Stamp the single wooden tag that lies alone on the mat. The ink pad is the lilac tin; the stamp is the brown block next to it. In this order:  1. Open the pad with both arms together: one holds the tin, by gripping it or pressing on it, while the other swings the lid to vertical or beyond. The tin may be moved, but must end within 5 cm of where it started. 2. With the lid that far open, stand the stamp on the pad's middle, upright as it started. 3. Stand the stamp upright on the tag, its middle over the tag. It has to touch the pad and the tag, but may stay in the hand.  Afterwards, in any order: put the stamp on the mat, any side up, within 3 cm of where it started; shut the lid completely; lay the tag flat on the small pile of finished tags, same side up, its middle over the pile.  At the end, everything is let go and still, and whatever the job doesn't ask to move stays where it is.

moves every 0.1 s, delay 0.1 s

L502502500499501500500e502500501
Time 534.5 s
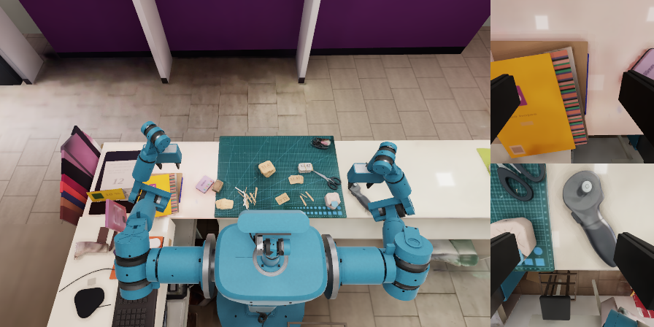C560 R617793389498600501600502501073e651777358 L409790409499600503600500503072e388773367

R499502499 L509507500496504501500e506499503
L518512501492508502500e511497506
L525517500488511502500e517496509
L529521498486513502500e521495510
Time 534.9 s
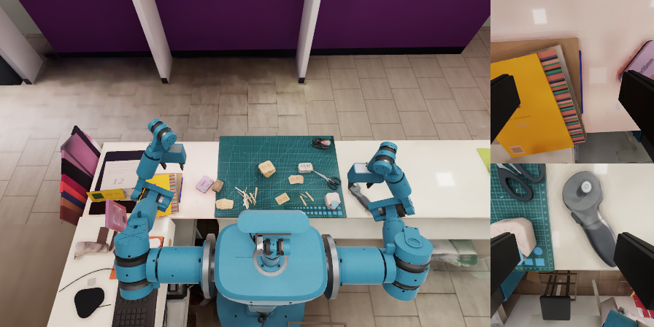C560 R617793389498600501600502501073e651777358 L415794409498600492600502492072e392771370

L533523497485515503500e525494511
L534524494484516504500e528492512
L533524492484516505500e530490512
L530522490484515506500e530489511
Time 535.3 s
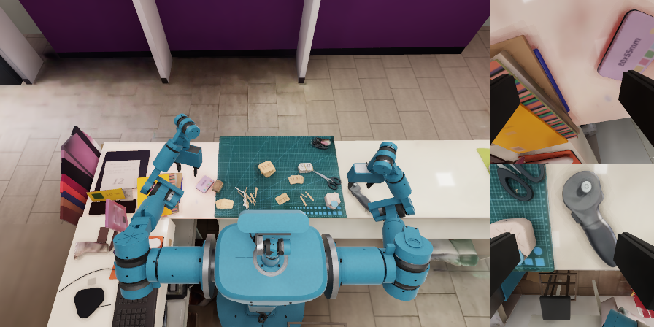C560 R617793388498600501600502501073e651777358 L430805407488595471595502468072e403768374

L525519489485513506500e530489510
L520517489486511505500e528489508
L515514489488510505500e525490506
L511510491491508505500e521491505
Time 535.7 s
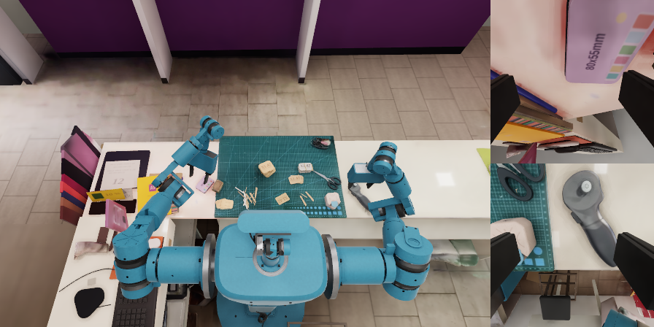C560 R617793388498600501600502501073e651777358 L439812403475586455587500451072e415764378

L507507494494505504500e515493503
L503504497496503503500e509496502
L500501498e503499500
hold
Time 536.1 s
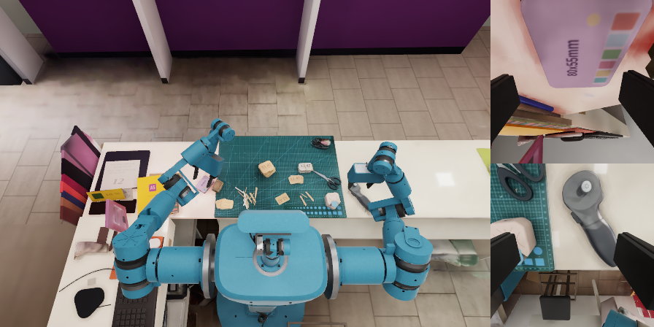C560 R617793388498600501600502501073e651777358 L442814401470582451585500447072e420761380

hold
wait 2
R500499500500500500495 L500502499
R500499500500500500495 L501503499
R500500500500500500491e517489498 L502503499
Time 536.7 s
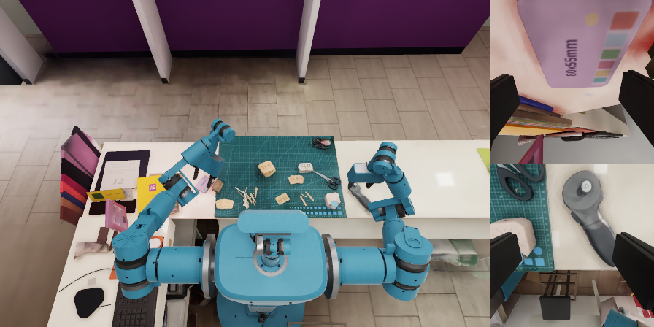C560 R617793388498600501600502501069e652777358 L442814401470582451584500447072e420762379

R500500500500500500491e521486498 L502503499
R503499500500500499491 L501503499
R499500500500500500491 L501503499
R499501500500500500491 L501502499e495500501
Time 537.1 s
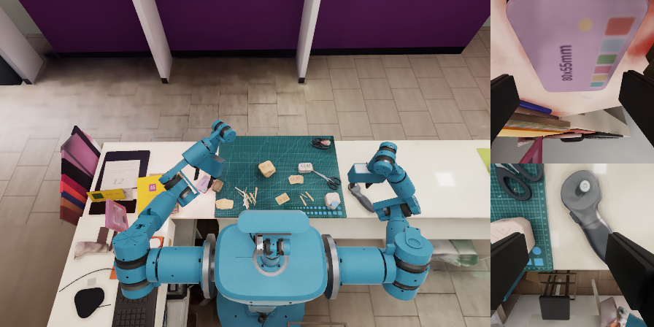C560 R618793388498600501600502501056e656774358 L442815401470582451584499446072e420762379

R499501500500500500491e517488498 L500502499e495499501
R500500500500500500491e517487498 L499501499501500500500
R503499500500500500491 L500502499
R499500500500500500491 L500503500
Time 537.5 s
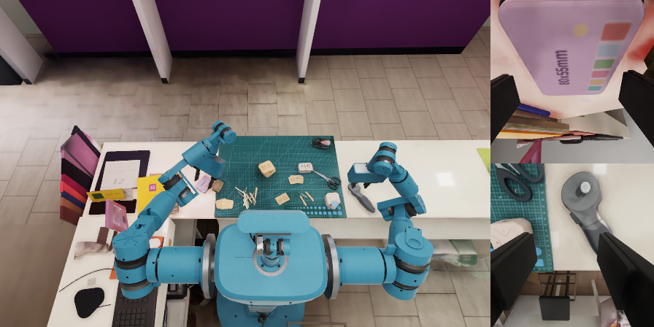C560 R618793389498600501600502501043e659772358 L443816400470582452584500446072e420762379

R499501500500500500491 L500503500
R500501499500500501491 L500502500
R500500499500500500491 L499502500
R500500500500500500491e506493500 L499503500
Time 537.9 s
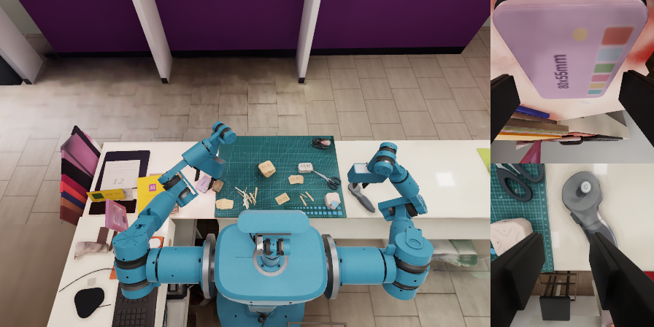C560 R618794388498600501600502501031e660772357 L443817400470582452585500447072e420762379

R500500500500500500491e507494499 L500503500
R501500500500500500491
R499500500500500500491 L500500500500500500495
R500500500500500500491 L500500500500500500495
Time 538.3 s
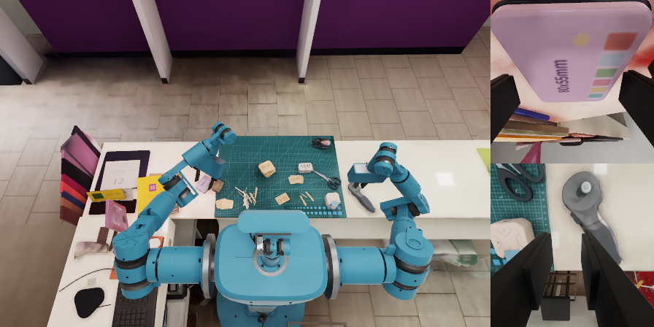C560 R618793389498600501600502501018e661771357 L443818400470582452585500447070e420763379

R500500500500500500491 L499500500500500500491
R500500500500500500493 L499500499500500500491
R500500500500500500495 L500500500500500500491
L500500500500500500491
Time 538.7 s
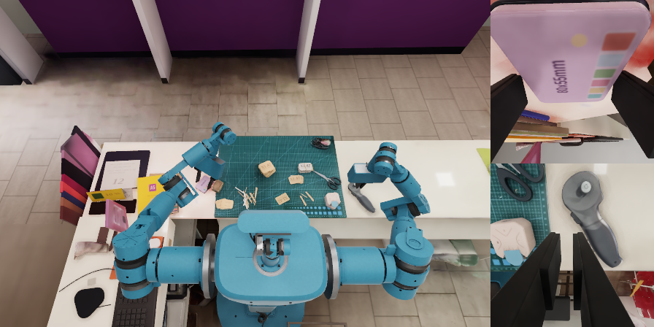C560 R618794389498600501600502501006e661770357 L443818400470582452585500447058e420763379

L500500500500500500491
L500500500500500500491
L500500500500500500495
L500500500500500500495
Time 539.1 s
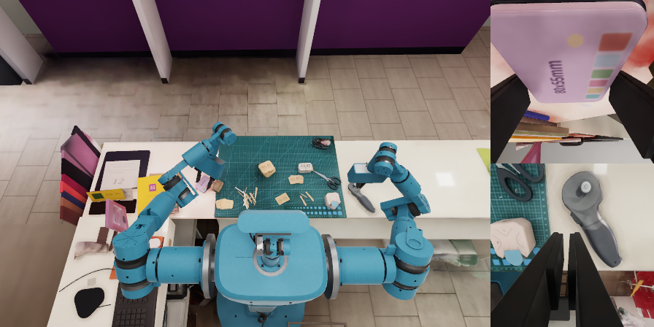C560 R618794389498600501600502501005e661770357 L443818400470582452585500447058e419763379

L500500500500500500495
L500500500500500500505
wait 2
L499499499498498497500
L498497498496496495500
L496496498495494491500
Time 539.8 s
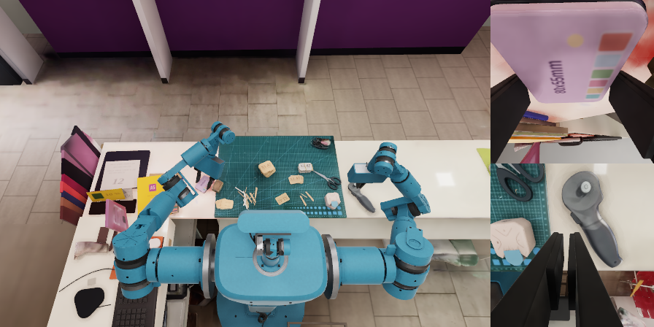C560 R618794389498600501600502501004e661770357 L442817400474582449586495449058e418763379

L495496498494493488500
L496498499496496493500
L496498499496496494500
L496497498495495491500
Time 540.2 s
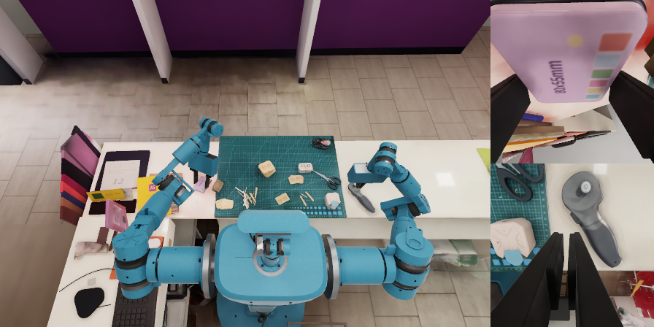C560 R618794389498600501600502501004e661770357 L441816399489580441588480456058e412762379

L496498498496495492500
L496498498497495493500
L496498498497495492500
L496498499497496493500
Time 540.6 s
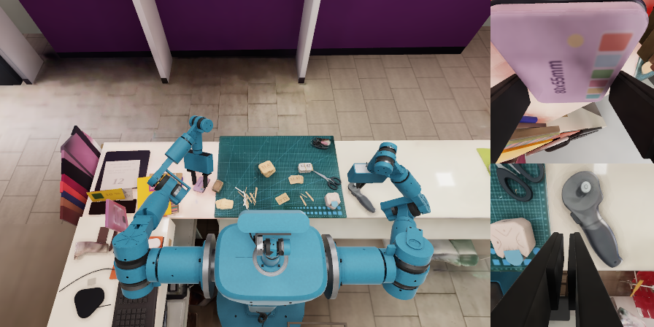C560 R618794389498600501600502501004e661770357 L439815398504578437587467464058e408763378

L497499499498497495500
L497499499498497495500
L497499499498497494500
L497499499498497495500
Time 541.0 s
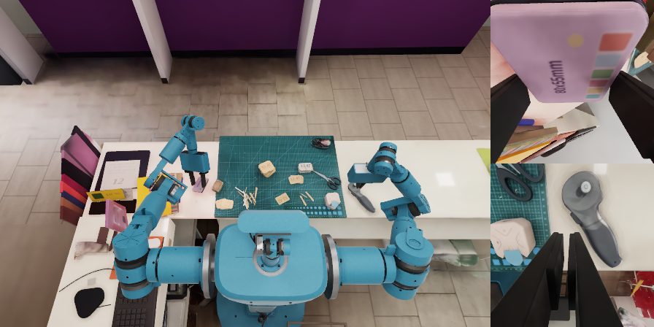C560 R618794389498600501600502501004e661770357 L438814398513575435586459469058e404763377

L497499499498497496500
L498499499499498496500
L498499499499498496500
hold
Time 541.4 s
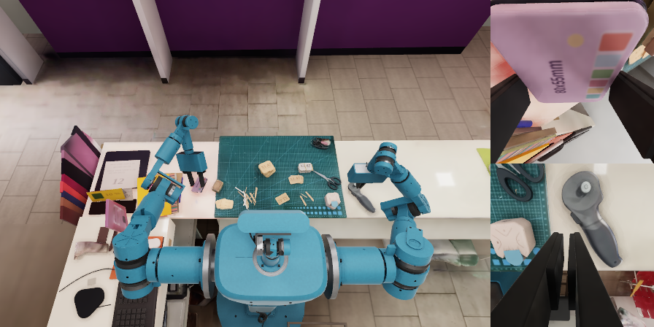C560 R618794389498600501600502501004e661770357 L437814397520572434584453473058e402764376

L499500500499499498500
L498500499499498497500
L498499499499498496500
L498499499499498496500
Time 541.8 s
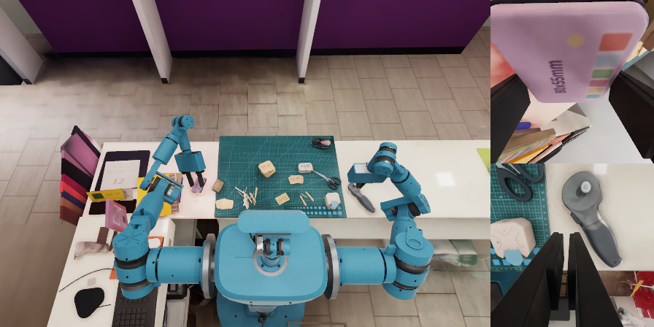C560 R618794389498600501600502501004e661770357 L437814397524571433582449476058e400765376

L498499499499498497500
L498500499499498496500
L498500499499498496500
L498499499499498497500
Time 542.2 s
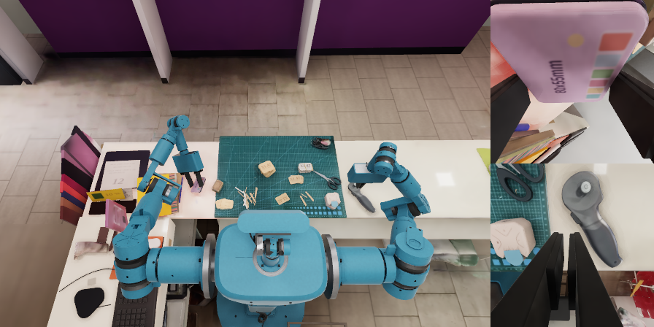C560 R618794389498600501600502501004e661770357 L436814396530568433580444479058e398765375

hold
hold
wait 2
R490501504501498501500e494501504
R462503516503494505500e480502513
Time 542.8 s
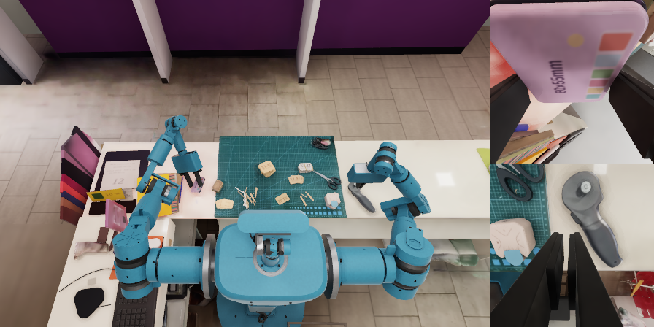C560 R616794389498600501600502502004e657770359 L436813396532567433579443480058e397766374

R425503529507487509500e460503523
R392501535511481511500e442502530
R366495533514477513500e427499532
R349486525518473513500e416495529
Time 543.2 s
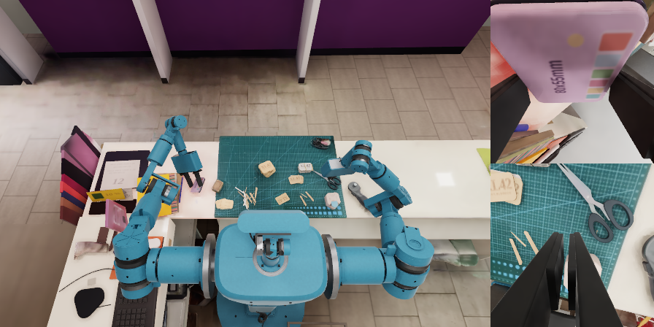C560 R573794403479597514595516528004e637770368 L436813396532567433579443480058e397766374

R339476511521471513500e410491522
R341468494522471513500e410487514
R354464479522472512500e417485505
R377465469520475510500e429485499
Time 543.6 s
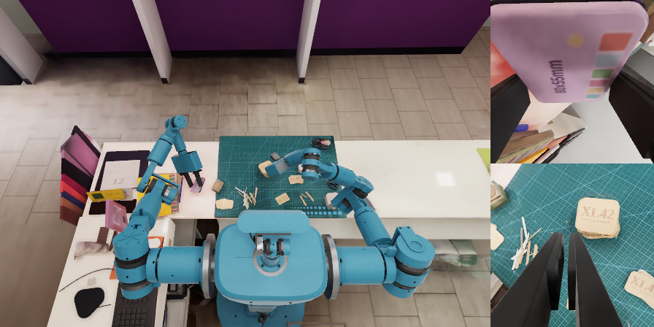C560 R507781403451582529570516570004e604766374 L436813396532567433579443480058e397766374

R408470468516481507500e446487496
R447481478510489504500e467491496
R480492490504495502500e488497498
R497499498
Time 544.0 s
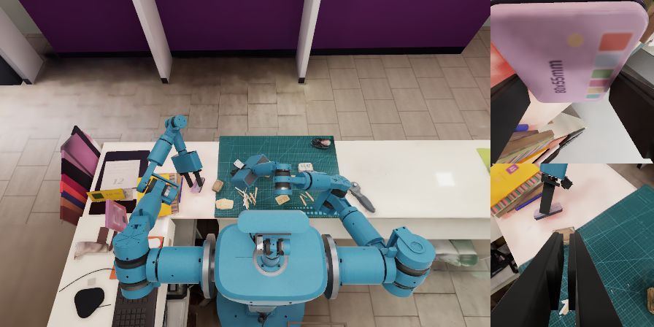C560 R481773393440574531554509584004e586763373 L436813396532567433579443480058e397766374

hold
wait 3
R496502500e498499500
R487509500e496499499
R476517500501499501500e495499499
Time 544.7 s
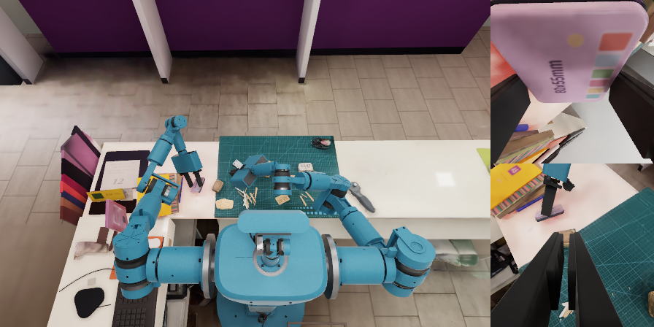C560 R479774393440573531554509584004e586763373 L436813396532567433579443480058e397766374

R467525500503497503500e495500498
R462533501504496503500e494500497
R461540500504496502500e491500497
R462543499504495503500e490500496
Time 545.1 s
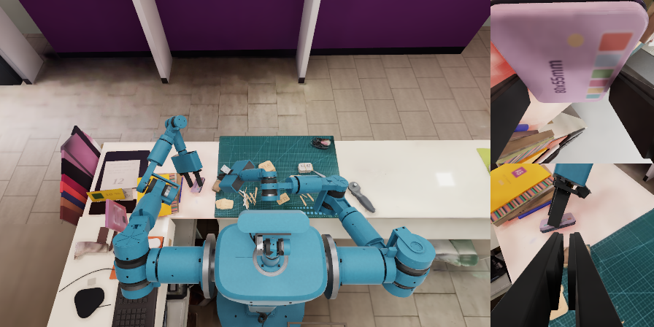C560 R463787394434568532549506587004e583762372 L436813396532567433579443480058e397766374

R465545498505493503500e491502496
R471544497505493502500e491502496
R477541495505493501500e491501496
R483535495504493501500e493501496
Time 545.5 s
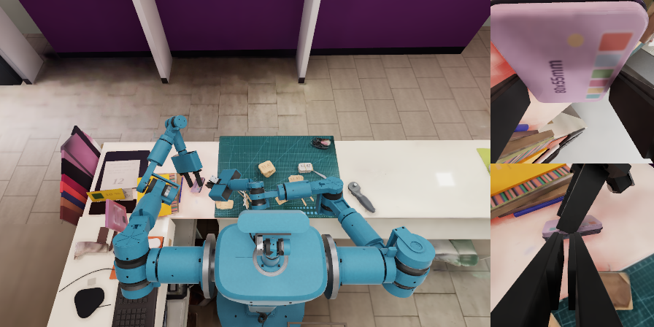C560 R449805392428563529539502592004e580763371 L436813396532567433579443480058e397766374

R489527496503494501500e495502497
R494516498502497500500e497501498
R498507499e498500499
hold
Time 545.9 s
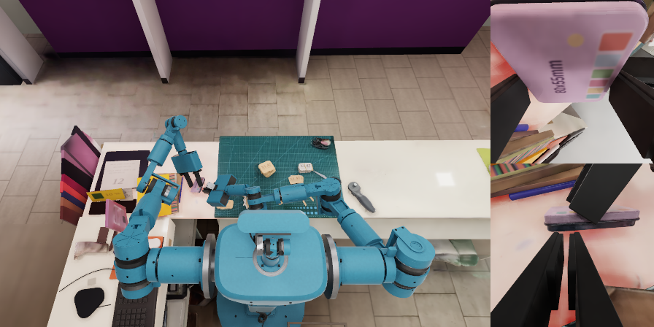C560 R446812391426562527534499594004e578763370 L436813396532567433579443480058e397766374

hold
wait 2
R503498500 L500501500500500502500
R505496499 L500501500500500503500
R506496498e506512496 L500500500501500503500
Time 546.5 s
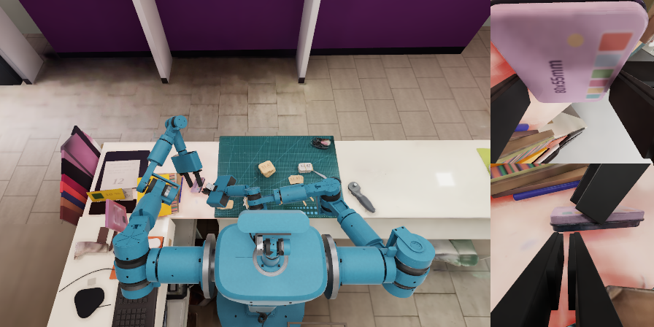C560 R446812390426562526533500594004e578764369 L436814396531568433580444480058e397766374

R505496498e505515494 L501501500501500503500
R504497497 L501501500501500503500
R504497498
R504498499 L500501499500500502500
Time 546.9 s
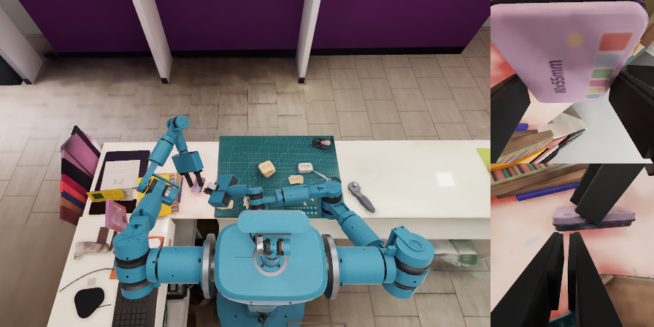C560 R448810389426562526533499594004e580767368 L436814396529570434582447479058e398766374

R502499500e501510494 L501502499502500507500
Re499512492 L502502500503500512500
L502502499503501511500
L502502499503501510500
